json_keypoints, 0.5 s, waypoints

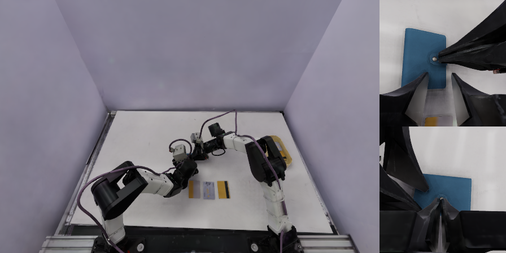R 382 18 41, -18 91 -38, 98 18 -3, 0. L 347 26 39, 88 -13 -46, 7 -92 38, 41. Camera -121 20 857, 66 1 -75, 0 -100 -1
{"right": {"points": [403.8, -90.8, 86.8, 372.5, 16.1, 41.2, 392.2, 19.8, 40.7]}, "left": {"points": [241.6, 41.2, 94.7, 348.9, -2.4, 50.9, 344.9, 53.6, 27.5]}}

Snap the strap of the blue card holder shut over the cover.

{"right": {"points": [402.2, -91.4, 77.8, 372.0, 15.9, 32.2, 391.7, 19.4, 31.8]}, "left": {"points": [240.4, 42.6, 92.3, 346.9, -0.8, 45.9, 342.4, 57.0, 23.3]}}
